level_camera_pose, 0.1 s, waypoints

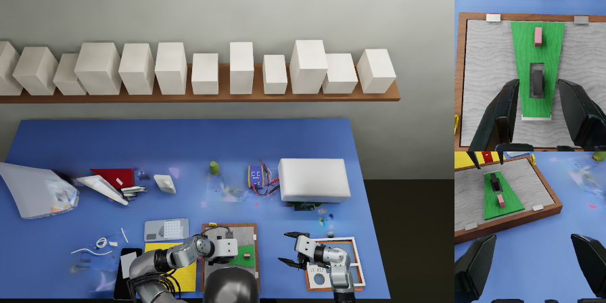R 181 999 169, -82 50 28, 33 1 94, 74. L -5 1015 150, 56 83 -1, 0 -1 -100, 37. Camera 1095, -1 89 46, 100 1 0
R545750292418550528533501594074 L499754287556583499500499400037

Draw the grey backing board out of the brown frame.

R545750292419550529534501594075 L500752290558582504502503400036
